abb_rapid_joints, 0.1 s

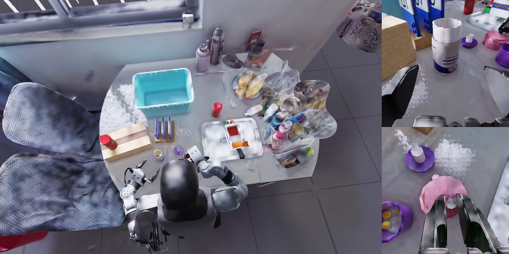R joints -25 -27 24 -39 76 70 -53, 231 -44 42, 60 31 -74, 46 -89 0, 12. L joints 21 18 22 -19 -18 -3 -59, 193 165 56, 75 -62 -22, -64 -77 1, 78. Camera -21 -20 1068, 37 -2 -93, -8 -100 -1
T_ROB_R: MoveAbsJ [-25.2,-27.1,24.4,-38.7,76.4,69.7,-52.7], vmax, fine, tool0;
T_ROB_R: g_MoveTo 11.9;
T_ROB_L: MoveAbsJ [21.3,17.7,22.2,-18.6,-17.7,-2.9,-59.0], vmax, fine, tool0;
T_ROB_L: g_MoveTo 77.7;

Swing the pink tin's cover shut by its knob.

T_ROB_R: MoveAbsJ [-24.3,-26.6,24.7,-39.4,77.1,69.7,-53.9], vmax, fine, tool0;
T_ROB_R: g_MoveTo 8.6;
T_ROB_L: g_MoveTo 78.4;
